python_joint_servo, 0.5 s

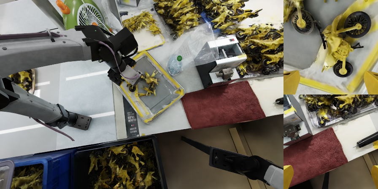R joints -12 77 97 -83 -5 -11, 280 -443 303, 47 -1 -88, 0 -100 1, 94. L joints -41 105 77 -55 0 74, 279 163 74, 11 -9 -99, -91 40 -13, 77. Camera 78 2 540, 24 13 -96, 23 -97 -7
right.servo_j([-0.205, 1.351, 1.702, -1.444, -0.085, -0.183])
right.gripper.move(0.094)
left.servo_j([-0.712, 1.832, 1.350, -0.956, 0.001, 1.285])
left.gripper.move(0.077)

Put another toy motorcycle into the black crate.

left.servo_j([-0.707, 1.913, 1.371, -0.964, 0.004, 1.289])
left.gripper.move(0.056)
